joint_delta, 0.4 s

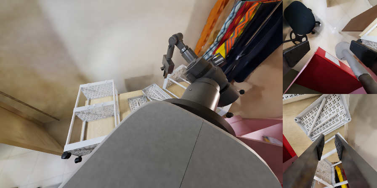R joints 116 -18 -85 -85 68 120 -51, 284 -753 259, -2 -1 -100, 69 -73 -1, 23. L joints -126 -85 108 -112 -23 140 -31, 489 419 280, 5 -1 -100, 1 -100 1, 94. Torso joints 400. Base. Head -53 52. Camera 36 -49 843, 39 -51 -77, -80 -60 0

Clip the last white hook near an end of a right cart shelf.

R698406342655378459285490 B500500503 E500500
